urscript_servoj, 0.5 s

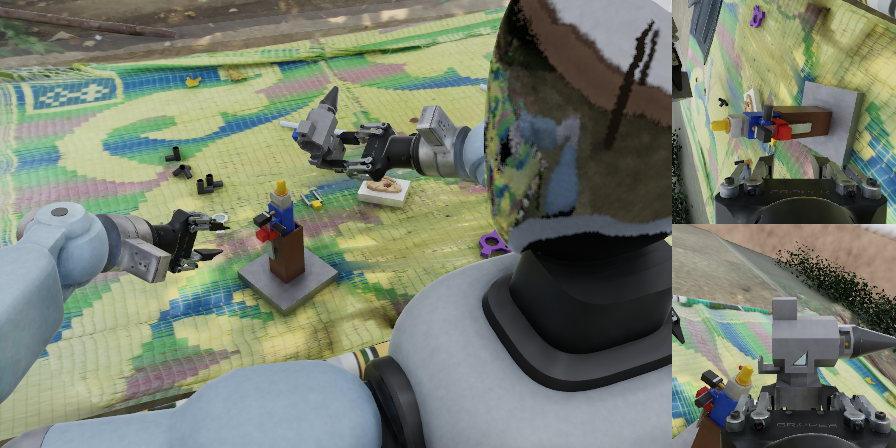R joints 36 37 -73 118 68 -17 20, 577 6 283, 73 60 -33, 69 -59 43, 43. L joints -30 -11 67 -104 7 -27 24, 525 204 193, 48 -66 -58, -35 45 -82, 39. Camera -243 272 883, 71 -24 -66, -32 -95 0
servoj([0.6205, 0.6406, -1.2745, 2.0521, 1.1902, -0.3003, 0.3476]) # right
rq_move(149) # right
servoj([-0.5242, -0.1931, 1.1767, -1.8158, 0.1273, -0.4794, 0.4130]) # left
rq_move(159) # left

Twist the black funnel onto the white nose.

servoj([0.4318, 0.8411, -1.1101, 2.0707, 1.4357, -0.2267, 0.8014]) # right
rq_move(255) # right
